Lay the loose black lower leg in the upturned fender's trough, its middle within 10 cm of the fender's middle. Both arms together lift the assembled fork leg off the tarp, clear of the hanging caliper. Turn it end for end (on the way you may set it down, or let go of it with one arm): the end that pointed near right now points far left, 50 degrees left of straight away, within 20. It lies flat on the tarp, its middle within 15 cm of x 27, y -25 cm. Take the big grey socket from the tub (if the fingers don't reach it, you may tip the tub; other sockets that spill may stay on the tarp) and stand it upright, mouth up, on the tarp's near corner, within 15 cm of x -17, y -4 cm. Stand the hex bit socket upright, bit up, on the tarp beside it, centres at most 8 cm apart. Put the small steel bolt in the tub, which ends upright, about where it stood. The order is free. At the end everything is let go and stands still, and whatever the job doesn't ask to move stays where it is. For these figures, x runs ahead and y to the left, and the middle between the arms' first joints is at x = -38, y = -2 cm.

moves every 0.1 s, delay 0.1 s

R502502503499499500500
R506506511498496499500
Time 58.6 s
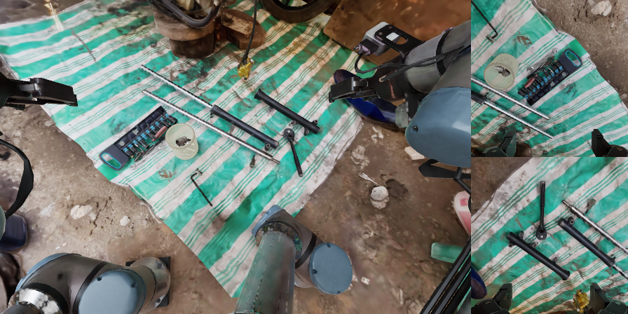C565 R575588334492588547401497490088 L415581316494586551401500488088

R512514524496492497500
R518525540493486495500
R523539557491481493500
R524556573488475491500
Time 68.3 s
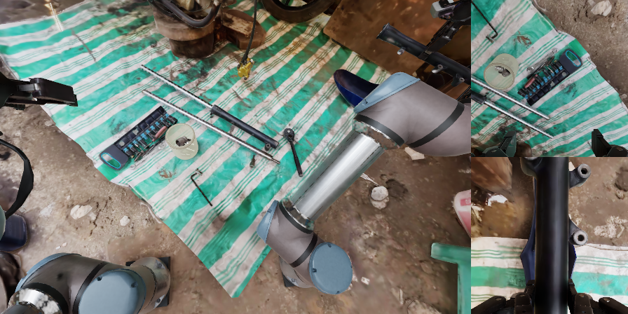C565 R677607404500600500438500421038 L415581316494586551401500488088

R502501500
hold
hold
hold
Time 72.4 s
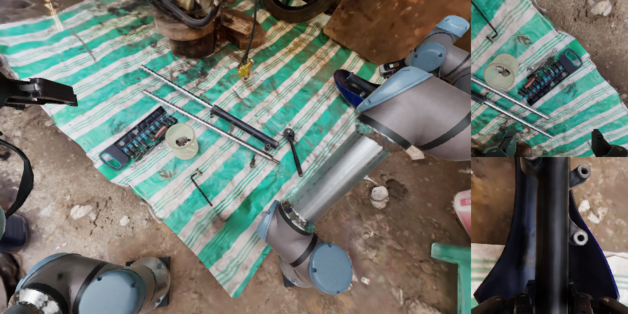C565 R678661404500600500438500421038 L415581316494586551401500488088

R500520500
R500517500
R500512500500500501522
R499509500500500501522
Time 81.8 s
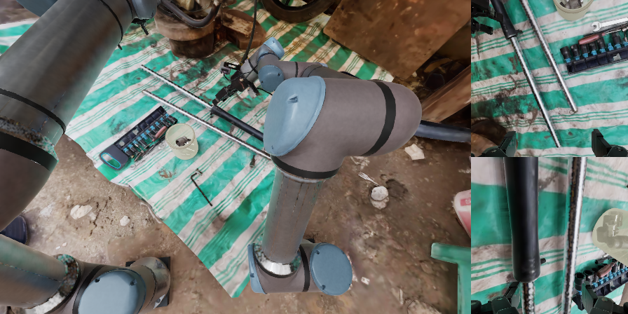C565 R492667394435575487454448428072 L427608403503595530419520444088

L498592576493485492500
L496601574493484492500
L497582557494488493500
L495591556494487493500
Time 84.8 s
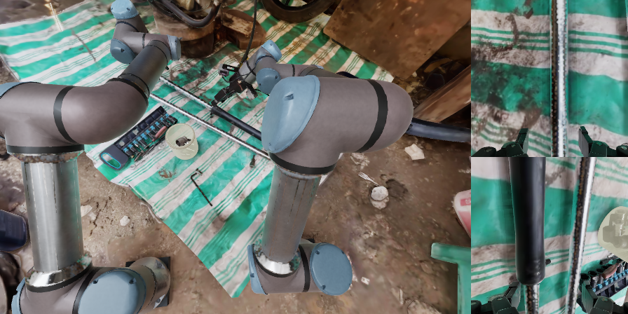C565 R491671396435575488454448428072 L424676443511598517445521419058

R494519504 L499524500
R495521504 L499523500
R495520503 L500519499
R497519502 L500514499
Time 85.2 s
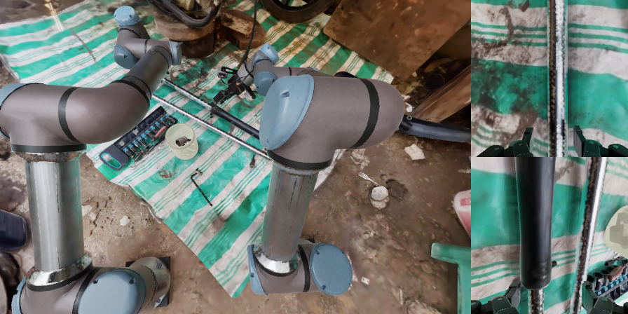C565 R490675397435575488454448428072 L424682443511598518445521419050

R498519501 L500509499
R498516500 L500505499
R499515499 L500503500
R499511499 L500502500500500500460
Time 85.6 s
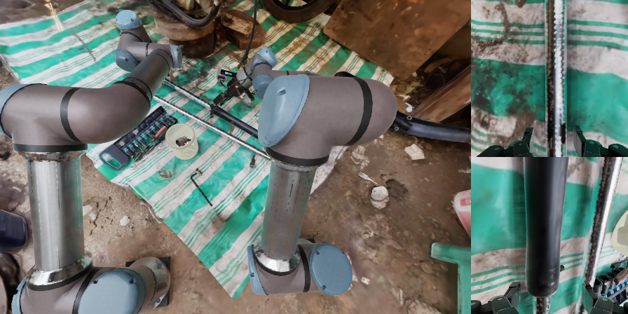C565 R489679398435575488454449428072 L424684443511598518445521419050

R499508499 L500501500500500500460
R499505499 L500500500500500500460
R499504499
R500503499 L500499500500500500463
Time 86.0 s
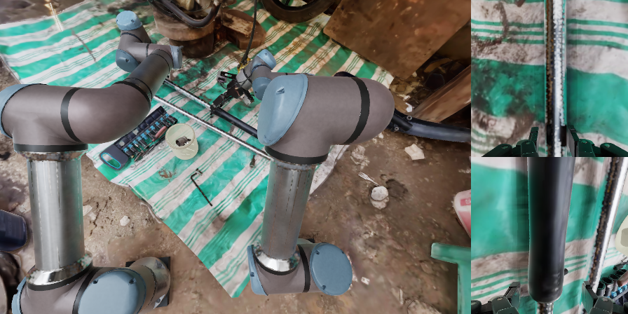C565 R489681398435575488454449428072 L424685443511598518445521419032

R500502499 L500499500500500500473
L500499500500500500473
L500499500500500500473
hold
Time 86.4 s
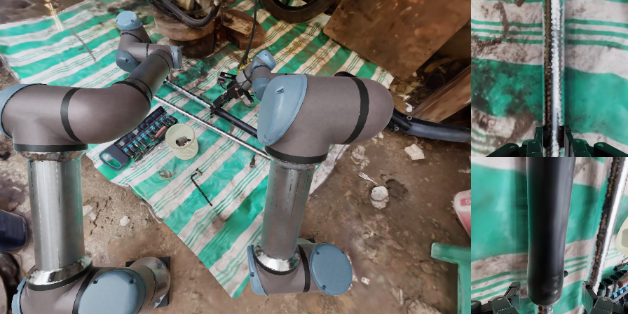C565 R489681397435575488454448428072 L424685443511598518445521419027

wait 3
L500496500
L500493500
L500487500501500501490
L501481500502500502490
L501480500502500502490
L501477501503500503490
L502477502503500503490
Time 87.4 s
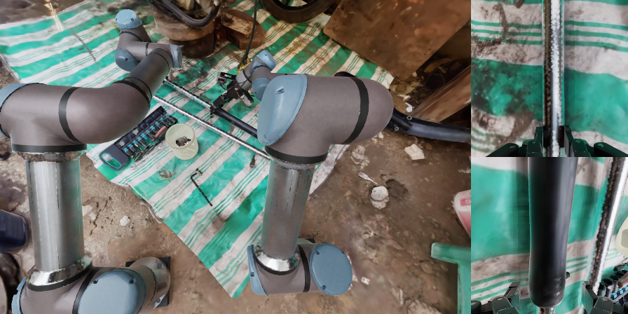C565 R489681397435575487454448428072 L424683442510598518445520419027

L502481502502500502490
L502484502
R500500500500499500460 L502488502
R500500500500499500460 L501490502
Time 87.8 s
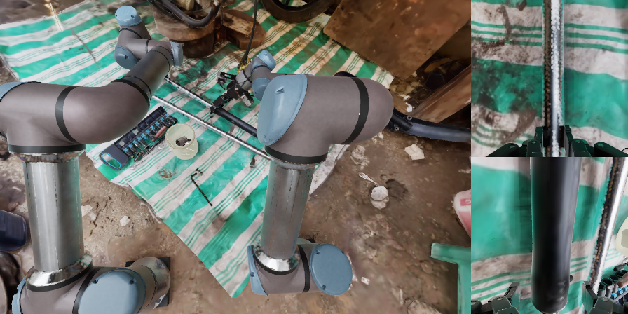C565 R489681397435575487454448428072 L424680442508598519444520419027

R500500500500499500460 L501491502
L501492502
R500500500500500500460 L501494502
R499501499500500500460 L501496502
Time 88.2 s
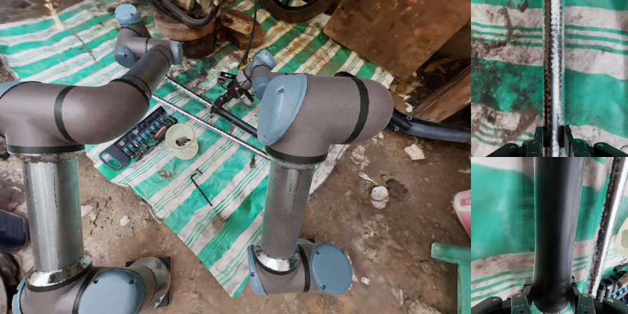C565 R489681397435575487454448428044 L424679442508598519444520419027

R500501499500500500460 L501497502
R500501499500500500460 L501498501
R500502499
R500502498
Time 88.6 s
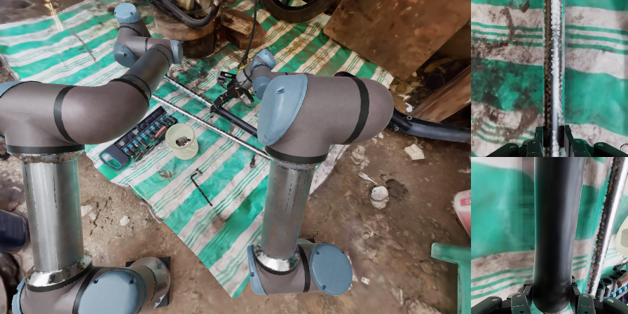C565 R489681398435575487454449428044 L424678443508598519444520419027

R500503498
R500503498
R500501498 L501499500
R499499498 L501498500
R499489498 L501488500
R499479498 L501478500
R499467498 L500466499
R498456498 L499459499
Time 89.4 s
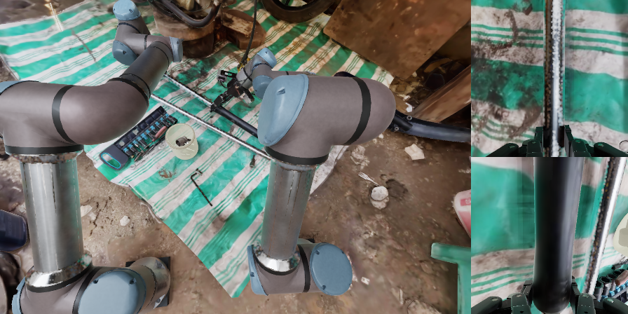C565 R489679397435575487454449428044 L424674443508598520444521420027

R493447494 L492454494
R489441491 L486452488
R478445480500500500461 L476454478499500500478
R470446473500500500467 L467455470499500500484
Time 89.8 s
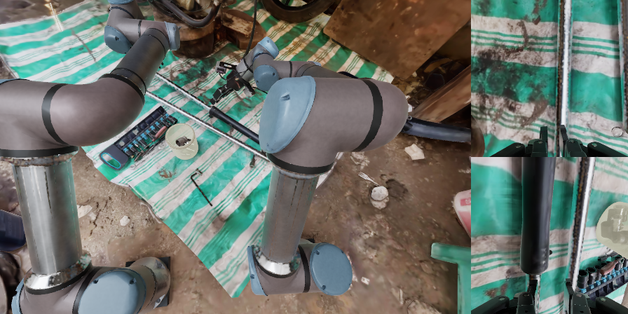C565 R488667396435575487454448428029 L424661443508597521444522420013

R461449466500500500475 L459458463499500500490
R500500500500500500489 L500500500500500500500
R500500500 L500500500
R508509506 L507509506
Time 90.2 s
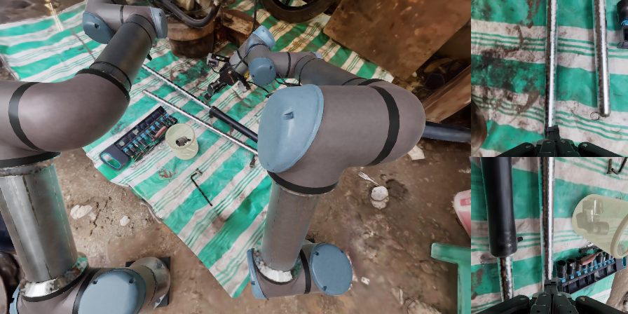C565 R482657391436575487454449427000 L418650438508597522444523420000

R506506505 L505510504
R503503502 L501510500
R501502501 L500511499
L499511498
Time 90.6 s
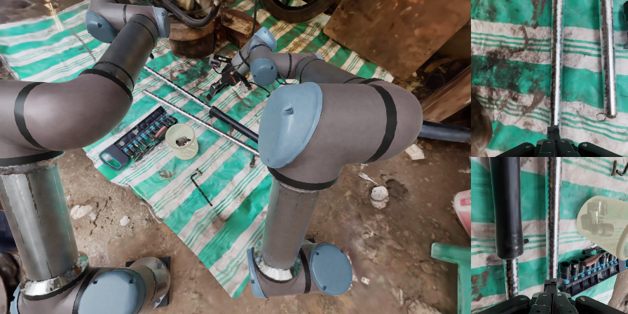C565 R483659393435575487454449427000 L420650439508597523444524420000

L499512498
L498511498
L498509498
L499507498
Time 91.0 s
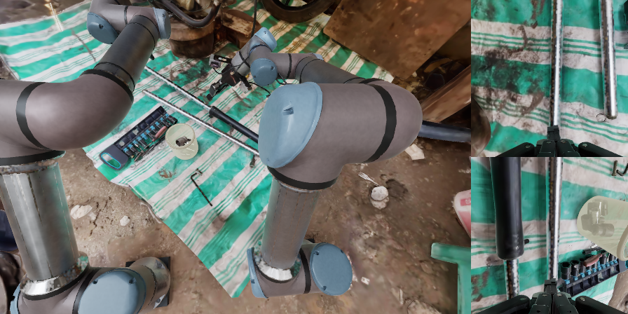C565 R483659393435575487454449427000 L420651439508597522444523420000

L499503499
hold
hold
L499498500
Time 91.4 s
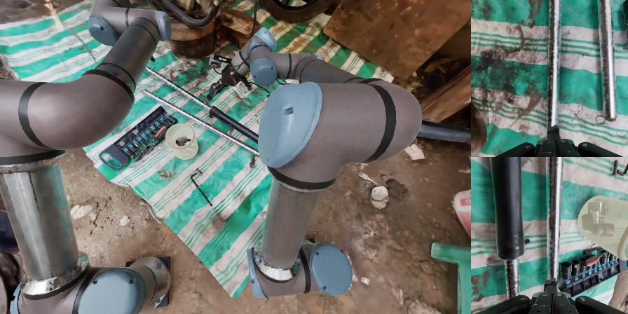C565 R483659393435575487454449427000 L419653439508597521444522420000

L500497501
L500497501
L500497501
L500497501
L500498501
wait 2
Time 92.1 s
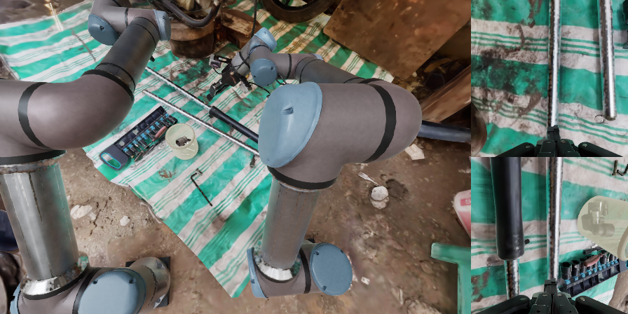C565 R483659393435575487454448428000 L419653439508597521444522420000

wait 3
R502502500500500500540 L502506500500500500540
R503504501500501500540 L504511501499501500540
R503504501500501500540 L504512501499501500540
R504505501500501500540 L505517502499501499540
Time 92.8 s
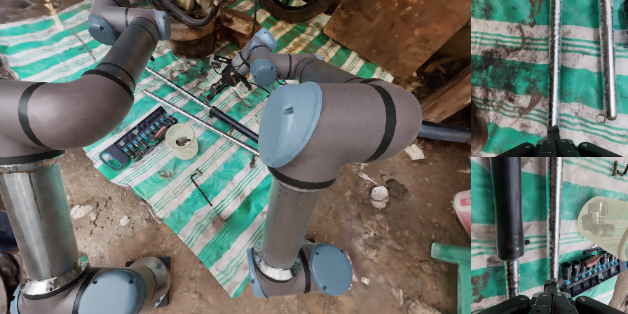C565 R484659393435575487454448428007 L419653439508597522444522420006

R504507501500501500540 L507522503498501499540
R505508501500501500540 L507524503498501499528
R505509501500501500532 L508526503498501499516
R505508501500501500532 L508524504498501499516
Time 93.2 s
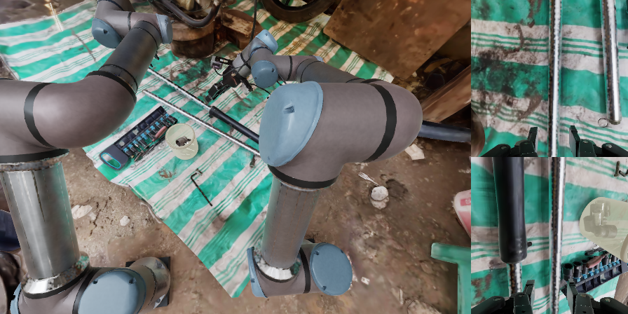C565 R485661393435575488454448428046 L420657440509597520444522420044

R505508501500501500520 L508524504498501499507
R505508501500501500505 L507524504
R505508501 L507523504
R505508501 L507522503499502499500
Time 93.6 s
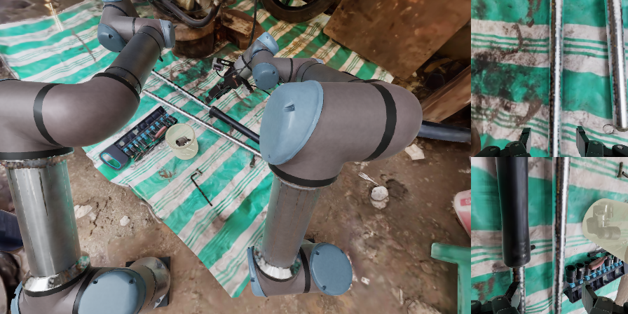C565 R486662393435575488453448428072 L422662441510598519443521420056

R504507501 L507521503
R504507501 L506519503
R504506501 L506518502498501500500
R503506501 L505517502
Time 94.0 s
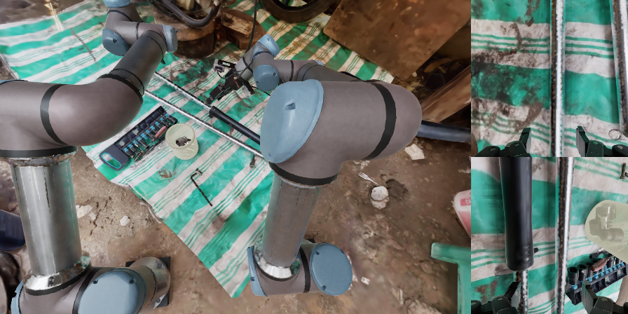C565 R487664393435575488453448428072 L423666441511598519443521421056

R503504501 L504513501
R503505501500501500500 L504512501
R503505501 L503512501
R503506501 L503512501499501500500
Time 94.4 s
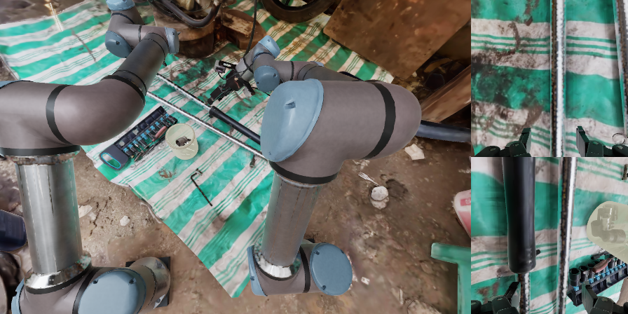C565 R488665393435575489453448429072 L424669442511598517442520421056

R503506501 L503511501
R503506501 L503511501
R503505501 L503510501
R503505501 L503509501
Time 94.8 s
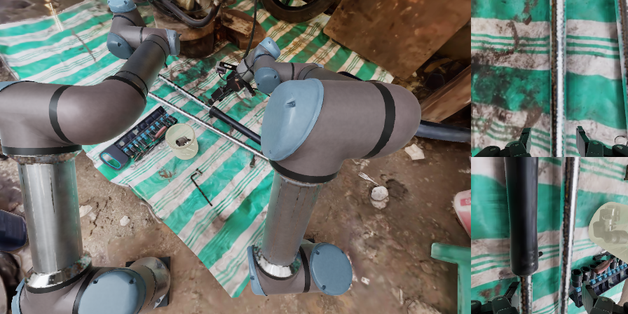C565 R488666393435575489452448429072 L424671442511598517442520421056

R503504500500501500500 L503509501
R503504500 L503508501499500499500
R502504500 L503508501
R502504501 L503508501
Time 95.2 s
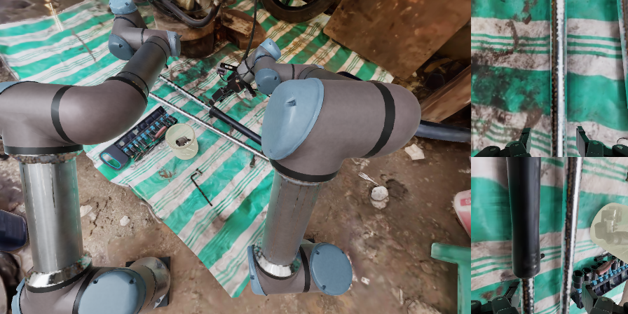C565 R489667393435575489452448429072 L425672442511598517442520421056

R502503501 L502507500
R502504501 L501506500
R502504501 L501505500
R502504501 L501504500
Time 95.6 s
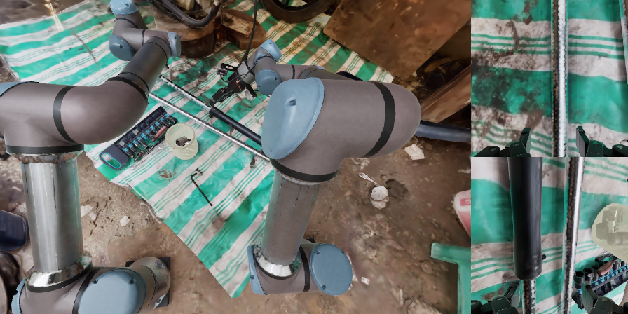C565 R489668393435575489452448429072 L425673443512598517442520421056

R502504501 L501504500
R502504501500501500500 L501503499
R503504500 L501502499
R502503500
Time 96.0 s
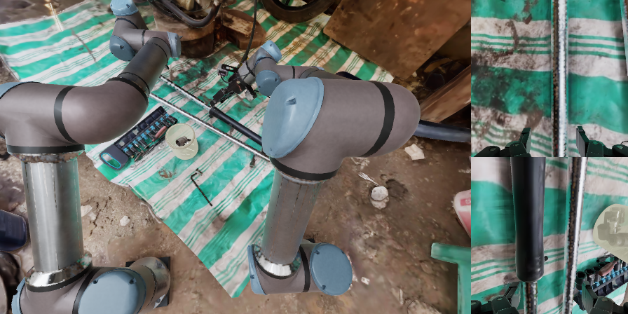C565 R490669393435575490452448429072 L425674443512598516442520421056

R501502500
hold
hold
hold
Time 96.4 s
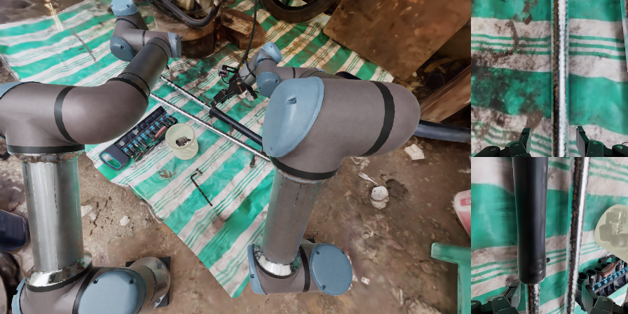C565 R491670393435575490451448430072 L426674443512598516442520421056

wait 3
R499502500 L499503501
R498504500 L499507501
R497508501 L498513501501500500494
R496511501 L498519500501500500494
R496511501 L498519500501500500494
R495514501 L498521500
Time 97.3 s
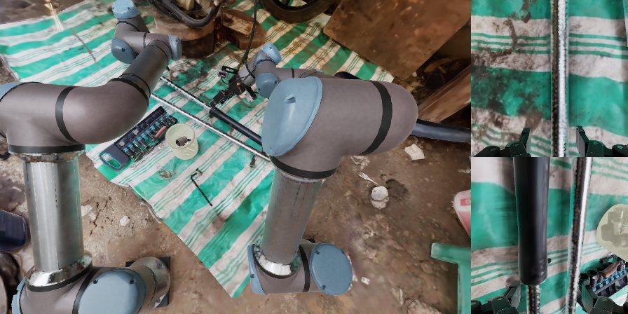C565 R490671394435575490451448430072 L426676443512598517442520421054

R495517501 L498522500
R496515501 L498519499
R496517501 L499517499
R497518501 L499515499
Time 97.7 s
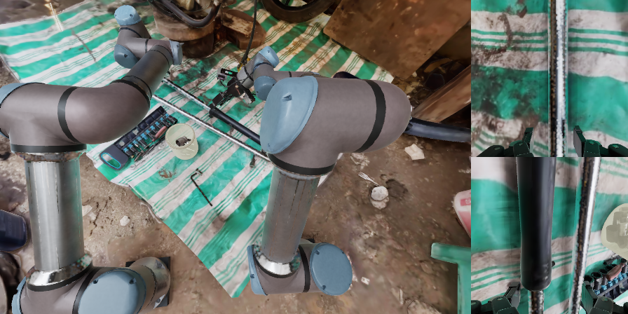C565 R489674394435575490451448430072 L426681443512598517442521421050

R498518500 L499512500
R499517500 L499508500
R499514500 L499506500
R500512500 L499504500
